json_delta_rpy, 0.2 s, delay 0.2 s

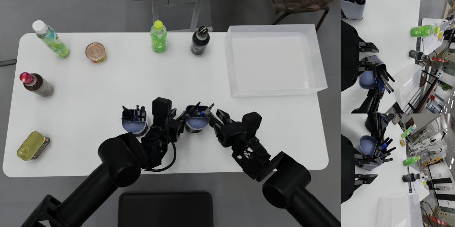R 463 -179 81, 77 38 -52, 30 -92 -24, 28. L 469 -51 82, 62 -43 -66, -33 -90 28, 28. Camera 302 6 847, 22 -4 -98, -4 -100 3

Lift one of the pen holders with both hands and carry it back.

{"right": {"position": {"x": 0.2, "y": 0.2, "z": 16.8}, "rotation": {"roll": -0.3, "pitch": 0.0, "yaw": -0.2}, "grip": 0.28}, "left": {"position": {"x": 0.0, "y": 0.2, "z": 17.5}, "rotation": {"roll": 0.0, "pitch": -0.3, "yaw": 0.1}, "grip": 0.28}}
